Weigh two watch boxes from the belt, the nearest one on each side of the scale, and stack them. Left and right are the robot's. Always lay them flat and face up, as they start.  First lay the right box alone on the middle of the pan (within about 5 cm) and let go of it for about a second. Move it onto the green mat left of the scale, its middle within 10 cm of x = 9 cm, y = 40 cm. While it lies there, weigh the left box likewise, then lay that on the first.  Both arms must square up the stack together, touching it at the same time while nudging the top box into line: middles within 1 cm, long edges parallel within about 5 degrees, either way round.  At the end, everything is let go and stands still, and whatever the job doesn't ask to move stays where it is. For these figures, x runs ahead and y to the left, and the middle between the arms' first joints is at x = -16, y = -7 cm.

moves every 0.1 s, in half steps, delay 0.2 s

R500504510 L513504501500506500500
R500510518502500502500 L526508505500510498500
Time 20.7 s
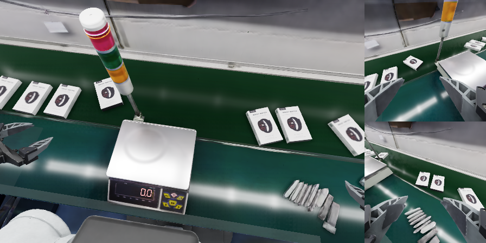C564 R621639274472561574593499536079e585618174 L397636308542558570585502447079e392632195

R499520543507500503500 L557520510501524496500
R501528561509500504500 L583528515503534495500
R497538582510498506500e528504537 L608538518503544493493
R498544595511498506500e534504546 L623544521503552493493e454484551
R495548593510496506500 L631546521501552494493e448482564
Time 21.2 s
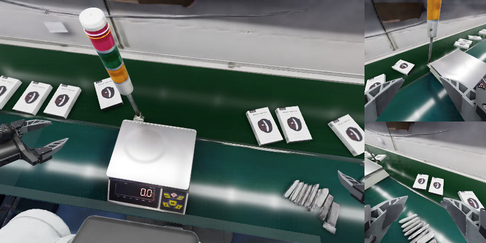C564 R622644284472557577593499535079e588620178 L410640310556555561573502431078e389632199

R497544593510496506500 L629546519499548494500
R498542586505494503489 L632536517501538494500
R494540579500492502489 L632532515499530496500
R494534569498488498480 L639524509500520498500
R495532560495486497485 L639518509500512500500
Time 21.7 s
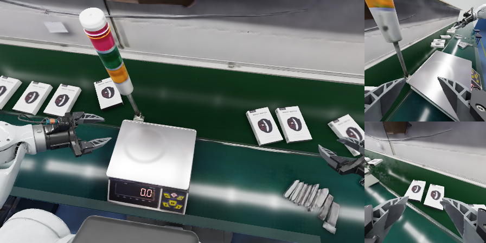C564 R622655307467550580592500539072e597619192 L443651316578551535541501409069e379630216

R496530556493484495476 L640512503498508500500
R494530550490484494483 L635510502
R498524546492484493475 L637506501500502500500
R502512530495490495482 L585500498
R502506538497490497491 L585498498
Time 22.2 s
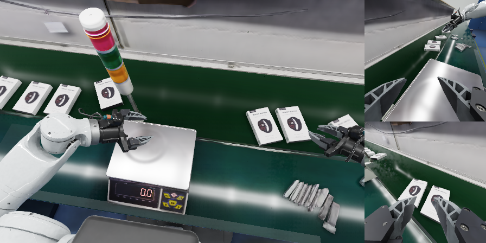C564 R619665321457555572586500551036e605611210 L476655319579552530536500407069e378633236

R494516546496482493486 L610512509501500504500
R486518558496478493487 L640514505
R487510554497474488489 L639520507499504504500
R485510546499470484495 L633530508497506507500e600538583
R483514536499464478494 L625536512497508507500e595520580
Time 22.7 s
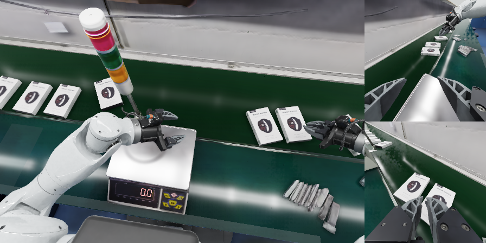C564 R618672329451564559576498565008e603618228 L504659321578554531536501407069e395647253

R482520529498460474500 L619546513496508511500
R478520523498456472500 L616552514497506513500
R478522519498454470500 L616552514496508511500
R477522517500454469500 L614556516495508513500
R479524515497454468500 L612556519497506513500
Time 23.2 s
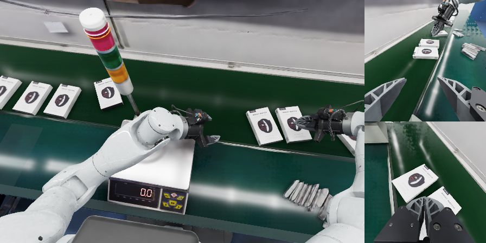C564 R614679335450578538545486588000e597618248 L535669325575561525531501405069e421653271

R480526512495454468500e483480543 L612556517497506513500
R477526515497452468500e483482536 L610558517497508515500e609458542
R486524511498458470500 L600552517497506513500e602452535
R482522510496464474500 L585546516496506511500
R486514509498476482500 L556534513498504509500
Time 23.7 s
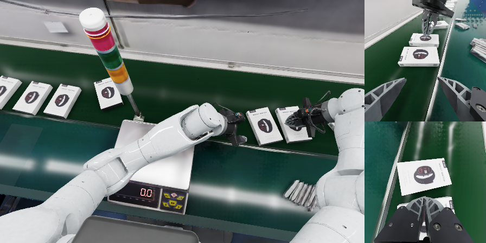C564 R609686338463591517500481598000e593615259 L564683329570569518525500403069e448647281

R489508506500484490500 L533522509499502506500
R497504503499492496500 L513512505
L504504501
hold
hold
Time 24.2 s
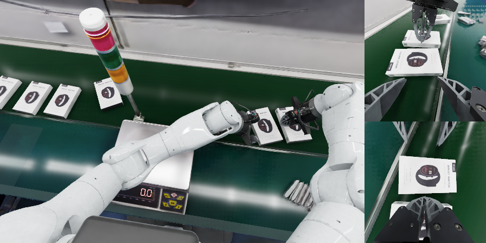C564 R606689339471595511482483597000e591615262 L575689331567573515522499403069e462640284

hold
R504512499 L504510501
R504522501 L509520502
R502534502 L507534503
R502540502 L507540503
R498536500 L505538503
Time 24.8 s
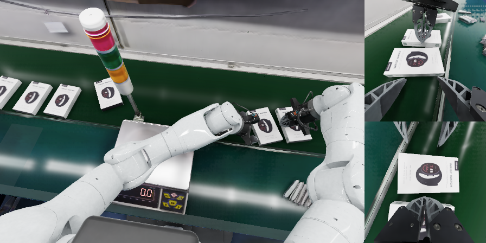C564 R607692339472595511481484597000e589615263 L576691331567573515522500402069e463639284

R492526500 L506530501
R485514499 L511516502
R483510496 L515506503
R485504497 L513498501
R488500501 L508496500
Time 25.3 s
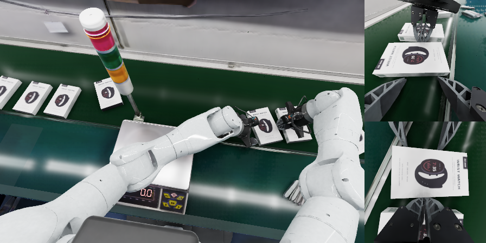C564 R606698339472595510482484597000e587617265 L579698332567573515522499402069e468638283

R489498504e509492494 L506496499
R491498504e507490496 L506496499
R488498503 L508492498
R485498505 L510490498
R485492505 L510484498
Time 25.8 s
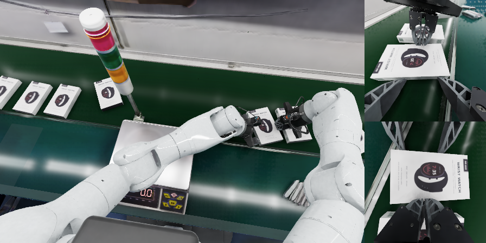C564 R604699339473596510482484597000e589617263 L580698332566574515522500402069e470636283

R485486505 L510478498e494492511
R485472505 L510462498e489490515
R485462507 L506452501
R487462507 L511452502
R487466507 L510456500
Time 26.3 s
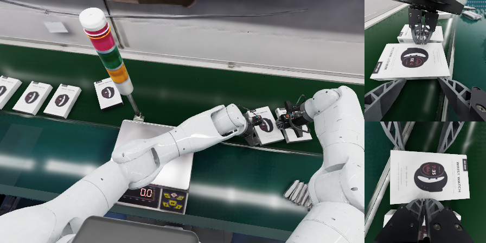C564 R604695339473596510482485597000e591616261 L580695332565575514523499403069e469635284

R485480507 L508470500
R485492507e504490499 L508482500
R485498505e502490502 L508488500
R487498505 L510486500
R487498505 L510486500
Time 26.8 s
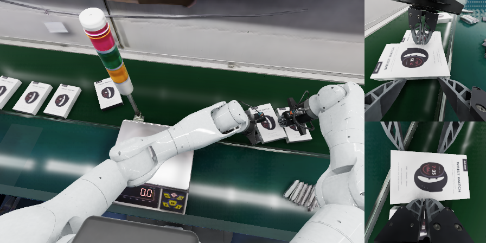C564 R604690339473596510483484597000e593613260 L580690332565574515522500403069e468635285

R487498505 L510488500
R487498505 L510488498
R487498505 L510488498
R476492503 L500482498
R465486499501500504500 L489476496502502498500
R439474491499502506500 L463464492500504500500
R419464485500504508500 L444454487500506500500
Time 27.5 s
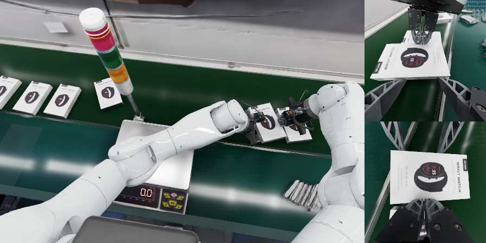C564 R603689339473596511483484597000e594612258 L579689332565575515522500403069e465635286

R400454481500502510500 L425442485500508500500
R388448475498502511500 L417436483500510500500
R384444474498502511500 L413432484500510500500
R384442474498502511500 L413428484502510500500
R383442472498504511500e512480481 L411430486504512501500
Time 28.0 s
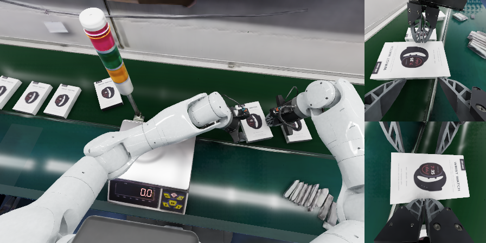C564 R583679335469595511491485599000e600610249 L559679329562578510517499401069e446636291

R379444469499502513500e511480485 L409434487505512503500
R376452463500502510500 L406444479505512503500
R370460458500502510500 L402454474505512503500
R368474447499500513500 L398470465503510503500
R365484441497500513500 L395480457503510503500
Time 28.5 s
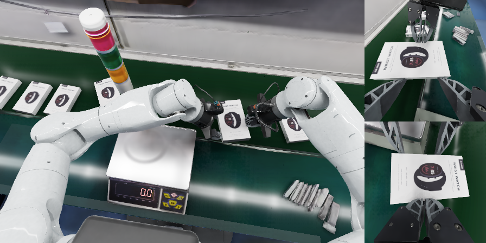C564 R557666328465593513501486599000e603607244 L532666324560580504509499400069e419622298

R365494433497502513500 L393488451502512502500e394444462
R365496433499502513500 L393492451502512502500e395440451
R364496431496500511500 L393494447501512504500
R365496433498500511500 L391494448501510504500
R365496435499500513500e471556527 L391494448501510504500
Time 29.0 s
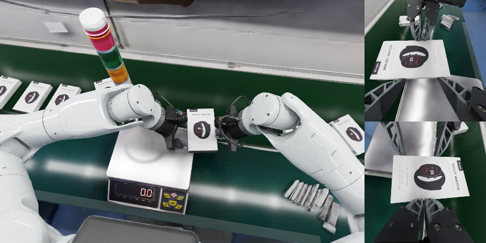C564 R528664315459590516510487599000e602610243 L503663314556583499500499400069e392610288

R367496432499500513500e460568533 L392496445501510504500
R371500442499500513500 L398502452500510502500
R376502447498500511500 L403506457500510502500
R407514467e477450573 L435516473500508500500
R432524486502496502500e469486556 L459526488
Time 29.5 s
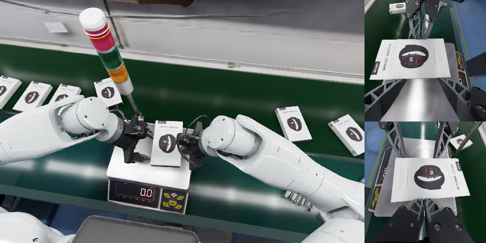C564 R498664302453586517517490598000e596618252 L473664303551586496493500400069e373600266

R457522489 L484526491
R471516490499496506500 L498520492
R480514492499498506500 L505516495
R484514493e498482511 L507516496
R492510493e504470509 L502510500
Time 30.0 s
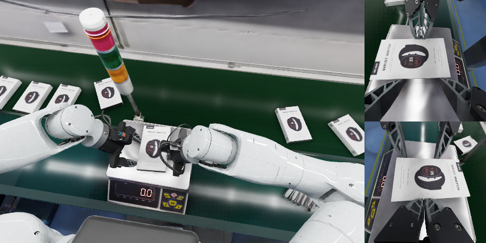C564 R488671300453586518518489598000e592613261 L463670301550586495491500400069e369598257

R503502495 L497504503
R511498494 L488498503
R520496496 L478498503
R514498499e509478496 L484500503
R506500501e502484502 L495500503
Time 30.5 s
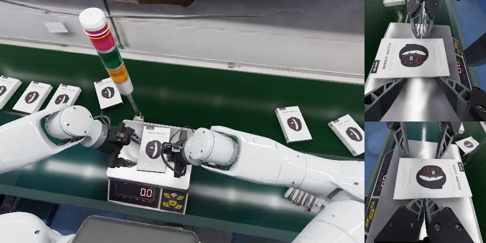C564 R489672299450585517516490598000e593609261 L461672301552586494490500401069e369598256

hold
hold
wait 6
R492500502 L504500499
R487500505500498500500 L510502500
R484500503 L516502497
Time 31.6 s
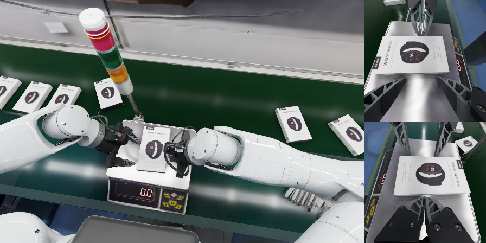C564 R490672299451585517517490598000e594607260 L460672302551586495490500400069e368597255

R487498505e488482521 L515500495
R488496503e490476521 L513498493
R495496503 L511498494
R492494502 L510496492
R490492500 L512494491
